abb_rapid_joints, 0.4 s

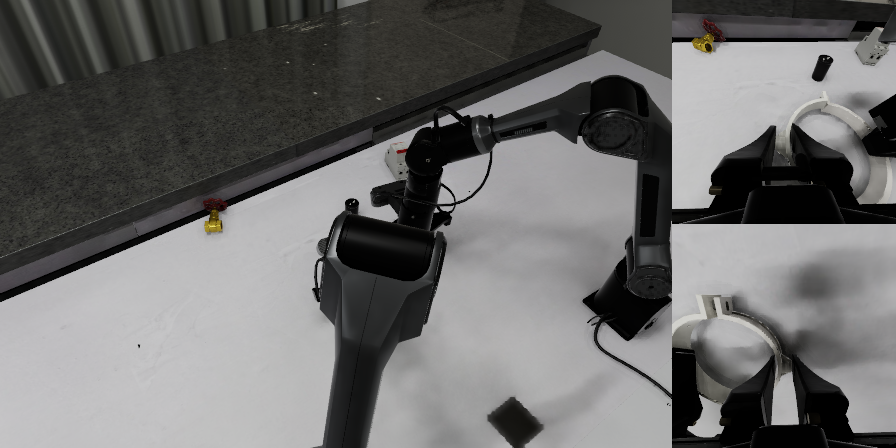R joints 39 115 -76 3 57 45, 293 -68 21, -1 6 -100, -16 -99 -6, 17. L joints -51 110 -39 -52 -34 16, 323 55 31, 77 -19 -61, -20 -98 6, 20. Camera -126 386 711, 58 -40 -71, -57 -82 0
T_ROB_R: MoveAbsJ [38.6,115.1,-75.7,3.1,56.7,45.4], vmax, fine, tool0;
T_ROB_R: g_MoveTo 17.0;
T_ROB_L: MoveAbsJ [-51.0,109.6,-38.6,-51.8,-33.9,16.1], vmax, fine, tool0;
T_ROB_L: g_MoveTo 19.7;

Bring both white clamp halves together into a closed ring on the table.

T_ROB_R: MoveAbsJ [38.9,115.8,-76.6,3.1,56.7,45.7], vmax, fine, tool0;
T_ROB_R: g_MoveTo 14.8;
T_ROB_L: MoveAbsJ [-51.7,111.0,-39.3,-53.3,-34.2,16.6], vmax, fine, tool0;
T_ROB_L: g_MoveTo 17.7;
